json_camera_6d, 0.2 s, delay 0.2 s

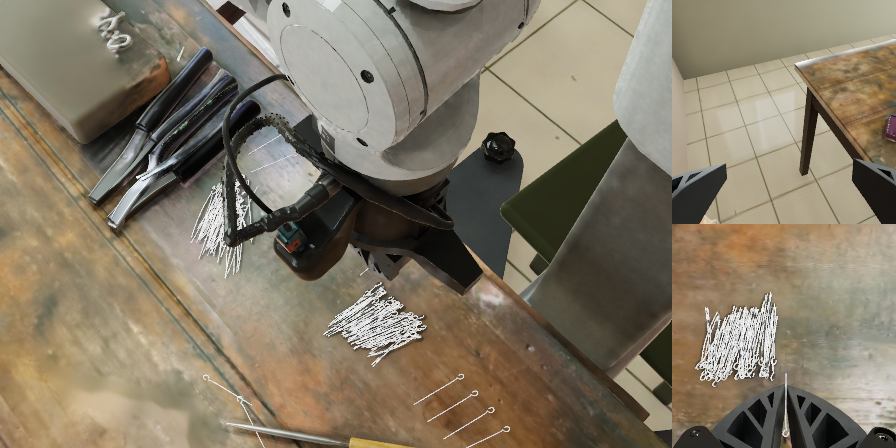R 33 19 555, -1 45 89, -68 -66 32, 1. L 331 312 121, -77 51 39, -34 -84 43, 90. Camera 538, 0 -45 -89
{"right": {"position": [0.033, 0.019, 0.555], "rotation": [-0.729, 0.609, -0.313, -0.685, -0.656, 0.318], "gripper": 0.001}, "left": {"position": [0.331, 0.312, 0.121], "rotation": [-0.547, -0.198, -0.814, -0.338, -0.837, 0.430], "gripper": 0.090}}

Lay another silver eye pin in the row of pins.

{"right": {"position": [0.066, 0.084, 0.527], "rotation": [-0.847, 0.472, -0.245, -0.532, -0.754, 0.385], "gripper": 0.000}, "left": {"position": [0.331, 0.312, 0.121], "rotation": [-0.547, -0.198, -0.814, -0.338, -0.837, 0.430], "gripper": 0.090}}
